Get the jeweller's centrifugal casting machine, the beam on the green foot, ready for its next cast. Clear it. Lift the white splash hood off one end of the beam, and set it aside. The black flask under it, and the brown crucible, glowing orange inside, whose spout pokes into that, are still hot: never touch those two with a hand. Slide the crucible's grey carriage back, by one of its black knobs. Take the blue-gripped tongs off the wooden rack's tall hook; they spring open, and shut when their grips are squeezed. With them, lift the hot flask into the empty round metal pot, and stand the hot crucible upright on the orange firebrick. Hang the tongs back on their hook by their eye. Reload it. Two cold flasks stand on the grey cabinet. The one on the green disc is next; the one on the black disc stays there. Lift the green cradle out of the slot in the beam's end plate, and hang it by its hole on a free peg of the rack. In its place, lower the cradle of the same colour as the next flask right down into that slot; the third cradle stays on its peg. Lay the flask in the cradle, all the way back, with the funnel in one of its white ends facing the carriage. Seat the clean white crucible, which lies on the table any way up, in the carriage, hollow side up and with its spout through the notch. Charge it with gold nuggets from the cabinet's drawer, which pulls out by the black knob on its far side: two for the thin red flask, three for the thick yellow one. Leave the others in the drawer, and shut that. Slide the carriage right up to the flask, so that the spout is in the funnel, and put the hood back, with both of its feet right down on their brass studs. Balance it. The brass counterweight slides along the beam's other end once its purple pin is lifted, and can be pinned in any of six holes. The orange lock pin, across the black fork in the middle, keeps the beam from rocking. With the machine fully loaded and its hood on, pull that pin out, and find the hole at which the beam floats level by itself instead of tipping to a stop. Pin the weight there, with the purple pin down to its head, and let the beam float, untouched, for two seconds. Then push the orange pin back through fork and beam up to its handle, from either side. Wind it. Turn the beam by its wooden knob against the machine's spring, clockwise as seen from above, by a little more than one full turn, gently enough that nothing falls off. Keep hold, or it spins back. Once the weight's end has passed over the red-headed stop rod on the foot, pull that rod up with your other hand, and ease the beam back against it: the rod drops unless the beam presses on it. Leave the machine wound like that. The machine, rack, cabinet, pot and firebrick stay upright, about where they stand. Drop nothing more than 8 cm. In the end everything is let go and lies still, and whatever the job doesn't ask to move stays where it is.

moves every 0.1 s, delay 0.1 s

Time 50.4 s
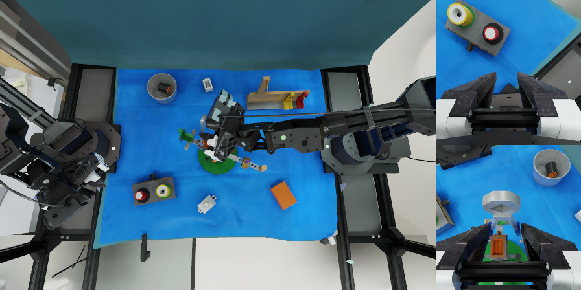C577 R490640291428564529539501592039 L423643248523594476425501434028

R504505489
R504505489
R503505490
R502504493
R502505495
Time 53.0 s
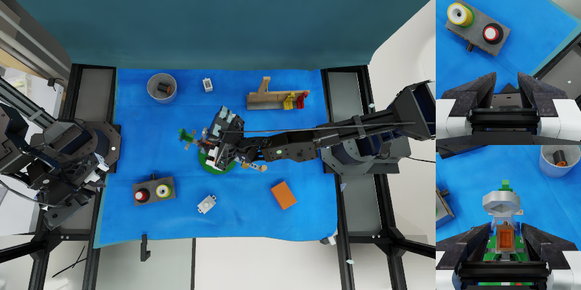C577 R491649287429564530538500592039 L423643248523594476425501434028

R499504500
R500502500
hold
hold
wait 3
R500500501501500500478
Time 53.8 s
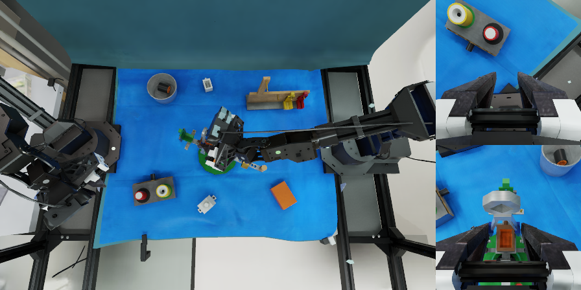C577 R491650287429564529538500592039 L423643248523594476425501434028

R500500501501500500478
R500500500501500500486
R500501500500500500489
R500499500500500500490
R500501500500500499490
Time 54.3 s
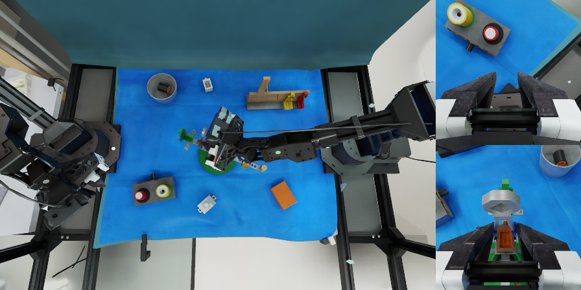C577 R491650287429564530538500592028 L423643248523594476425501434028

R501494500
R501487499
R501474499
R501463498
R512455492500496502490
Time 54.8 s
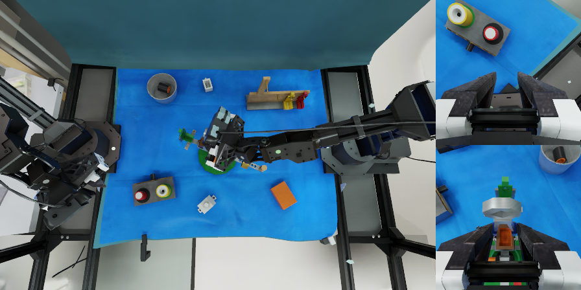C577 R492648287431566530538498592028 L423643248523594476425501434028

R521452483499491503490
R529464476499487503490
R534482474499485501490
R535491474499484500490
R535494474499484500490
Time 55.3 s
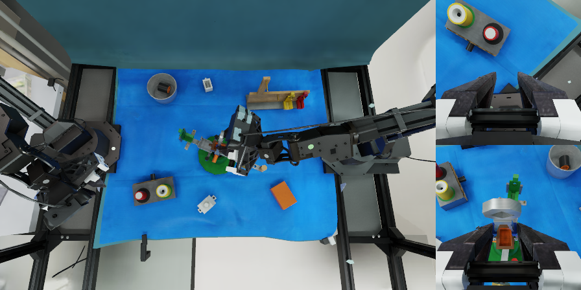C577 R504636279427566518521497598028 L423643248523594476425501434028

R535494475498485500490
R535494474498484500490
R535496474498484500490
R535496474499484500490
R535497473499485500490
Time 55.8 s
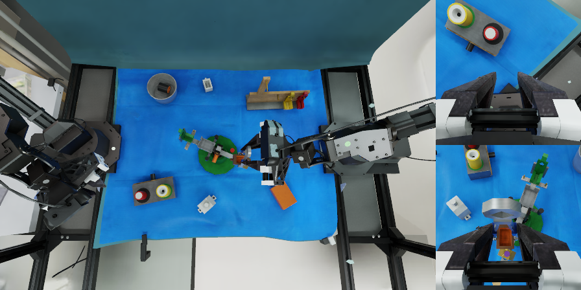C577 R520635269427568500497497600028 L423643248523594476425501434028

R534498474498485499490
R535499474498485499490
R535499474498485499490
R535505474499485498490
R534510475499485498490
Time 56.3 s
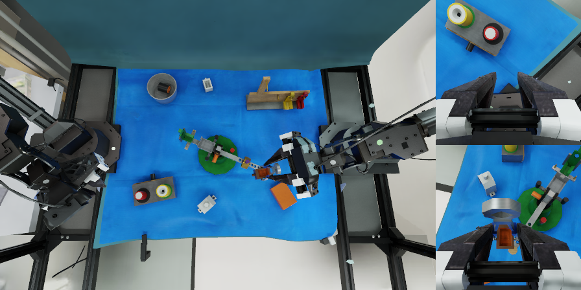C577 R536635258430569483473497596028 L423643248523594476425501434028

R533512475499485498490
R522509483499490499490
R519514484499491499490
R521522484499491499490
R523526482499489499490
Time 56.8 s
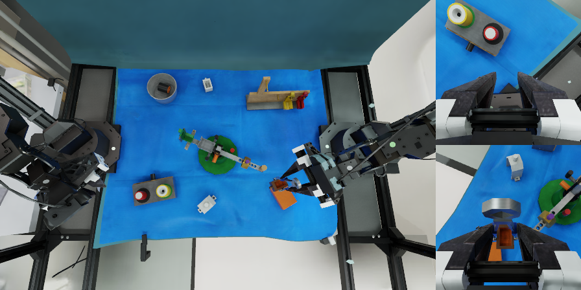C577 R547641252435571472459498591028 L423643248523594476425501434028

R517519485499491500490
R513517488499494500490
R511517489499495499490
R510516490500495499490
R508514492500496500490
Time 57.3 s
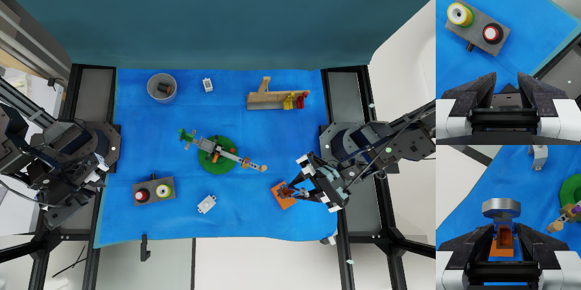C577 R555650247439571464448499586028 L423643248523594476425501434028

R506513493500497500490
R504511494499497499490
R504510495
R503509495
R503509495500498500490
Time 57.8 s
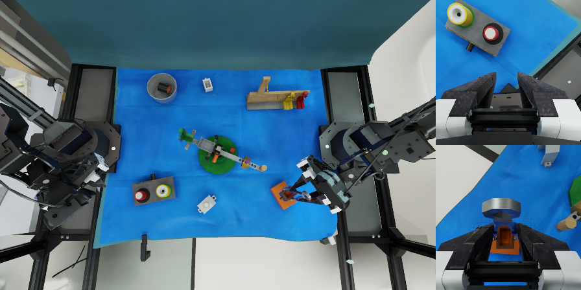C577 R557654245441571462445499584028 L423643248523594476425501434028

R504510495
R503507496
R501505497
R500503497
R500503498
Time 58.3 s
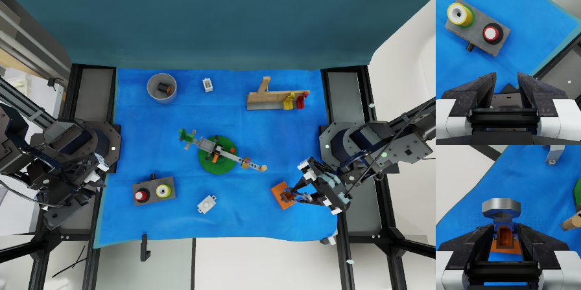C577 R558655244441571461444498583028 L423643248523594476425501434028

R499503498
R500503497
R500502498
hold
hold
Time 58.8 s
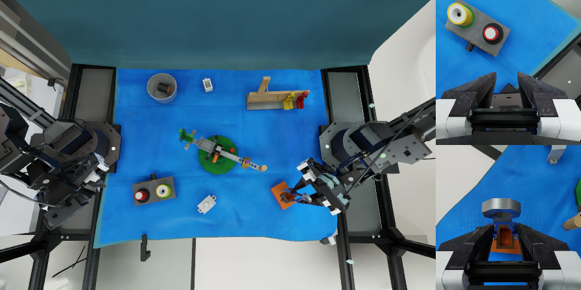C577 R558656244441571461444499583028 L423643248523594476425501434028

hold
R499508499501499498490
R499514499501499496490
R499516500501500496490
R499514501501501496490
R499512501501501497490
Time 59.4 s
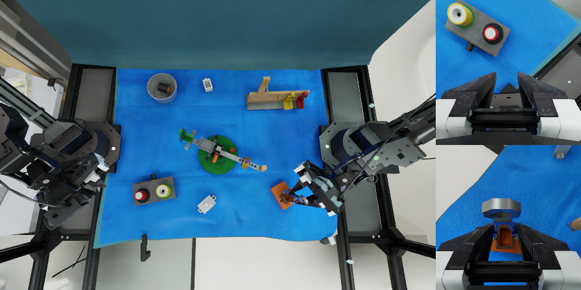C577 R558660243445574461442500582028 L423643248523594476425501434028

R498507501
R498506502
R500508502
R499508502
R500509502
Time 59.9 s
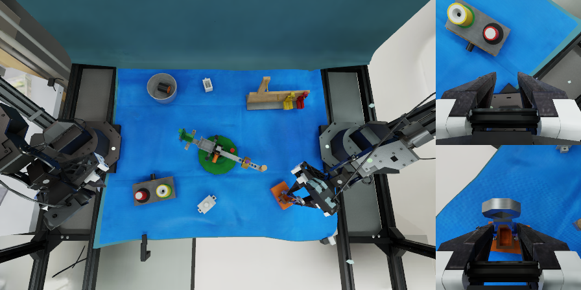C577 R558664242446575462442500582028 L423643248523594476425501434028

R499506502
R500503502
R500501503
R501502503
R500501503
